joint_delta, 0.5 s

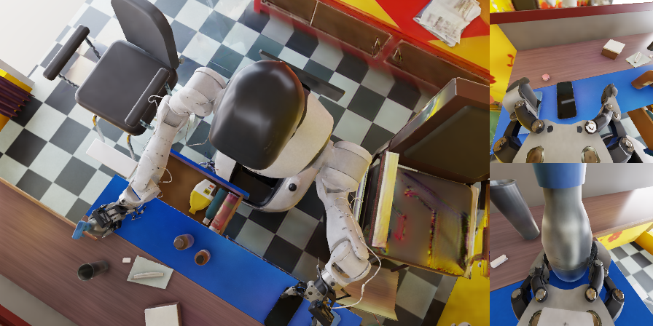R joints -73 -57 75 -88 -56 32 7, 584 -417 923, 93 -34 -15, -35 -94 0, 77. L joints 85 -85 -124 -128 51 -32 -63, 452 348 1082, 93 -25 -26, -25 -97 1, 120. Camera 284 68 2112, -17 -10 -98, -49 87 0

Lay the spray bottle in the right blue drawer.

R504523504452497521551460
